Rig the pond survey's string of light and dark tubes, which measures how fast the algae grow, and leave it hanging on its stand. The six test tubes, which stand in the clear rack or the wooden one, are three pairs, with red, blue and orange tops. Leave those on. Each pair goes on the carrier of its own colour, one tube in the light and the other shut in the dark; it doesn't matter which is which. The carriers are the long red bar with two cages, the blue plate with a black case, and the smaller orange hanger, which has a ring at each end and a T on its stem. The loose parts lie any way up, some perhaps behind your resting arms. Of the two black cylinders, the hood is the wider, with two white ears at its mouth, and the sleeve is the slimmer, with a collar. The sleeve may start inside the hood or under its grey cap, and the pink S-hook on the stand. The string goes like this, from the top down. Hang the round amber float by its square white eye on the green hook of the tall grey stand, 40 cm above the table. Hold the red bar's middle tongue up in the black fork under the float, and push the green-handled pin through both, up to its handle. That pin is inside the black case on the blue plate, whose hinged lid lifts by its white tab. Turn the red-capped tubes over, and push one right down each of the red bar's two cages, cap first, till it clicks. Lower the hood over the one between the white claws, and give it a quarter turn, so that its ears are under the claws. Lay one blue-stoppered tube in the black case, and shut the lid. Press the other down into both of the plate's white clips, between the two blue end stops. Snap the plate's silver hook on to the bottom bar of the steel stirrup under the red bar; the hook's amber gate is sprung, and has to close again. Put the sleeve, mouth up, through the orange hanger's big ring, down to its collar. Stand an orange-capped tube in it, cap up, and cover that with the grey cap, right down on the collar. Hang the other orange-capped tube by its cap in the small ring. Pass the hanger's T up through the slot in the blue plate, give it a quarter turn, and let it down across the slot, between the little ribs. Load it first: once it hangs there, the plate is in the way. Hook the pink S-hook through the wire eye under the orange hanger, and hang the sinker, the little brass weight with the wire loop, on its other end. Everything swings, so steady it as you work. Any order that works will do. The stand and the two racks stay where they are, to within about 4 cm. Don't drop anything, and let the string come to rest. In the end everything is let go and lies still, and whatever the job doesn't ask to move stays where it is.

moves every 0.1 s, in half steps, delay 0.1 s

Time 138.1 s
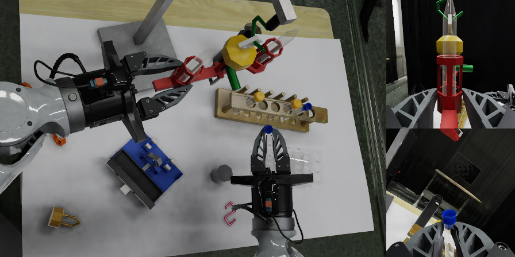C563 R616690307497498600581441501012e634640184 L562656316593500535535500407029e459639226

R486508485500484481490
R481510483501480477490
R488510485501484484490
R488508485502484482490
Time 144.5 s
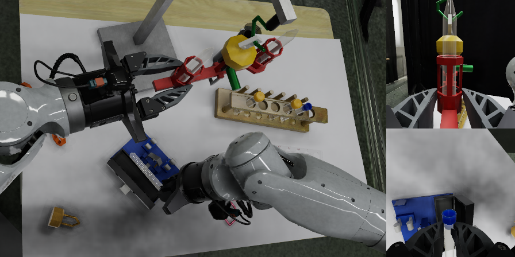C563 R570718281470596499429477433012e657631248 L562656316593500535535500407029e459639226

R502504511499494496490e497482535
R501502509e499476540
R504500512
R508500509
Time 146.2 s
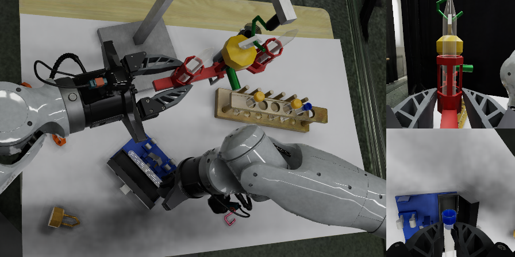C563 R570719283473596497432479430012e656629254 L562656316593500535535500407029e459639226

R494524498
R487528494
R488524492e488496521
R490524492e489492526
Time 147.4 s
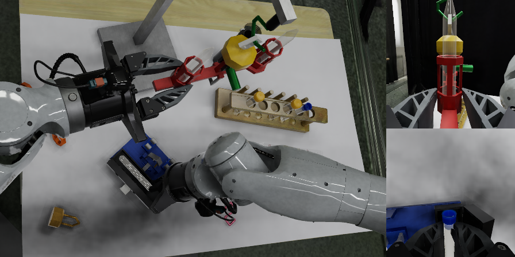C563 R568729282473596497431479430012e652629259 L562656316593500535535500407029e459639226

R498500499502500501514
R498500499502500501506
hold
hold
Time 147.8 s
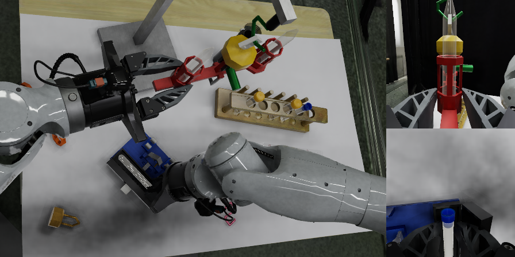C563 R568729283473596498431479430019e652629259 L562656316593500535535500407029e459639226

hold
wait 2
R503488499
R506476500
R508470503
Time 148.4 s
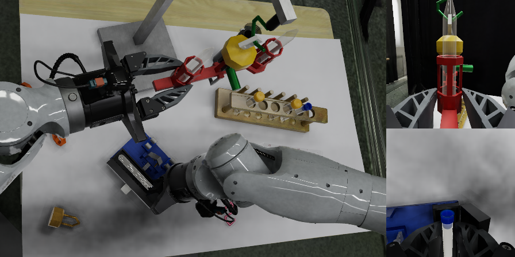C563 R568728282473596498432479430018e653628259 L562656316593500535535500407029e459639226

R507470504e513474513
R505480504e507476517
R506480506
R507474504
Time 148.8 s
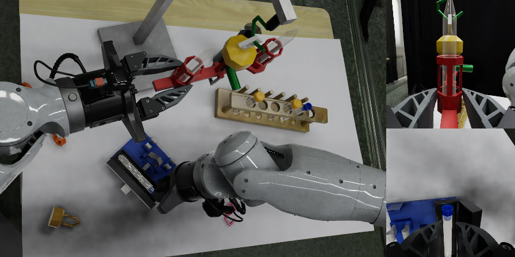C563 R569723282473596498431479430018e655625260 L562656316593500535535500407029e459639226

R508470503
R507468504
R504478506e506478513
R501490504e502484513
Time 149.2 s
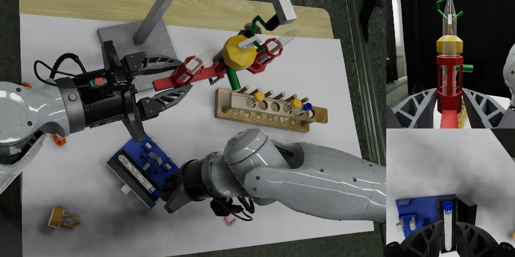C563 R571718282473596498432479430018e657622260 L562656316593500535535500407029e459639226

R501496504
hold
hold
hold
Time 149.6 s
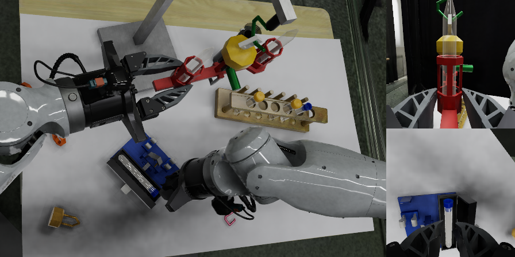C563 R571717282473596498432479430018e658620262 L562656316593500535535500407029e459639226

R504500501498500499500e501498503
R517502499495504496500e504492501
R537506498491508495500e511482499
R558508499488512492500e518472498
R574508500484518490500e522464497
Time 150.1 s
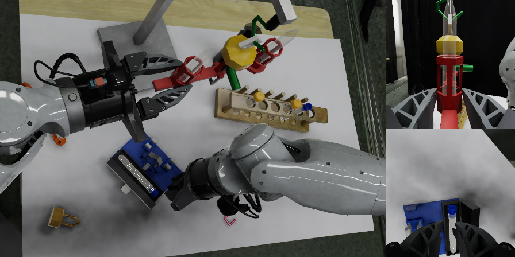C563 R576717281475597494428478434018e659617262 L562656316593500535535500407029e459639226

R587504500482522490500e527456495
R599500500480530491500e532450488
R605494502480538491500e534446482
R609488503479544493500e534442476
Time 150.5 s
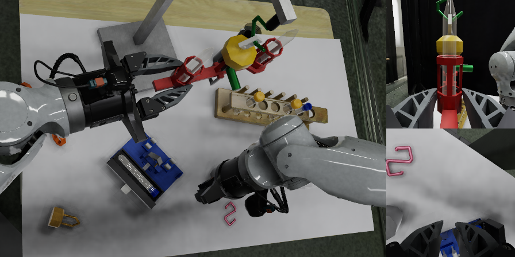C563 R593718280479596484416474452018e664609259 L562656316593500535535500407029e459639226

R607478503478550497500e534442467
R606472506479560499500e536444457
R594466509482566504500e535448448
R584462514484572509500e531454439
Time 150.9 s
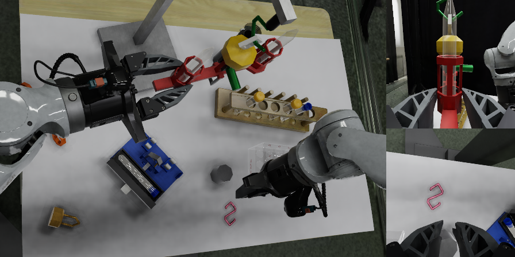C563 R613713279472593477405469493018e671598252 L562656316593500535535500407029e459639226

R573458521487578514500e528462429
R564456530490584522500e525472422
R555456538495586528500e520484418
R551458543497588533500e514494416
